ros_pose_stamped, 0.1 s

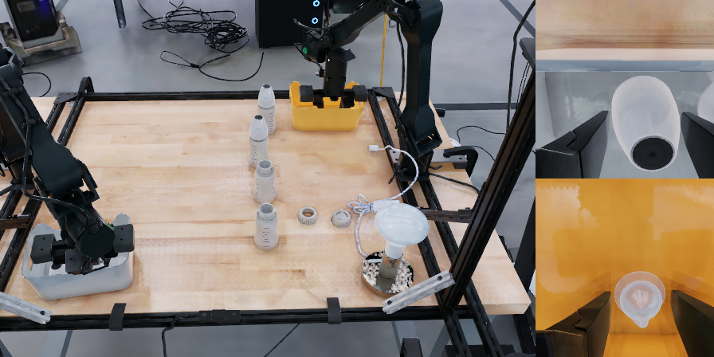R 235 -288 21, -2 0 -100, 2 -100 0, 37. L -273 247 32, 1 2 -100, -17 99 1, 42. Camera -873 -73 813, 74 -3 -68, -3 -100 1
right_pose: {position: {x: 0.2355, y: -0.2885, z: 0.0213}, orientation: {x: 1.000, y: 0.008, z: -0.011, w: 0.002}}
right_gripper: {position: 0.0370}
left_pose: {position: {x: -0.2729, y: 0.2467, z: 0.0320}, orientation: {x: -0.083, y: 0.997, z: 0.008, w: 0.004}}
left_gripper: {position: 0.0425}

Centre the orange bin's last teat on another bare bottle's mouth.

right_pose: {position: {x: 0.2356, y: -0.2884, z: 0.0215}, orientation: {x: 1.000, y: 0.008, z: -0.011, w: 0.002}}
right_gripper: {position: 0.0338}
left_pose: {position: {x: -0.2729, y: 0.2467, z: 0.0320}, orientation: {x: -0.083, y: 0.996, z: 0.008, w: 0.005}}
left_gripper: {position: 0.0000}
